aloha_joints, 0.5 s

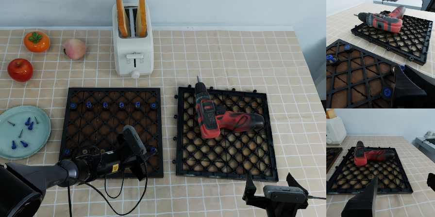R joints -3 0 1 -15 26 11, 168 -331 135, 91 -15 -38, -14 -99 6, 100. L joints -36 108 -39 41 -38 -21, 283 -24 60, 37 -77 -53, -90 -43 0, 12. Camera -3 13 863, 47 -9 -88, -7 -100 7
[-0.620, 1.885, -0.675, 0.713, -0.667, -0.373, 0.12, -0.047, 0.008, 0.019, -0.253, 0.448, 0.195, 1.00]

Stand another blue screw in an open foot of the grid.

[-0.623, 1.876, -0.692, 0.700, -0.689, -0.368, 0.09, -0.047, 0.008, 0.019, -0.253, 0.448, 0.195, 1.00]
